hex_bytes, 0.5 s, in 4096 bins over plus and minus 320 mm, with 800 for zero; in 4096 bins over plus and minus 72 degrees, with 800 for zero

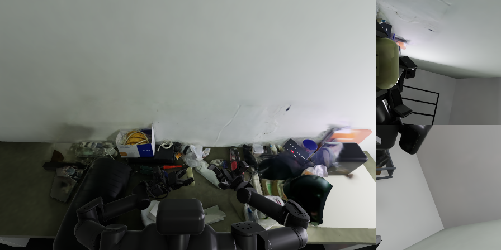R 138 852 439, -74 -66 -15, -35 18 92, 106. L 36 923 476, 91 -34 23, 14 -27 -95, 63. Camera 1206, 2 74 67, 100 -2 0

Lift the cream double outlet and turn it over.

8008008008008008000009387ED8AF7A497D7D6CA4
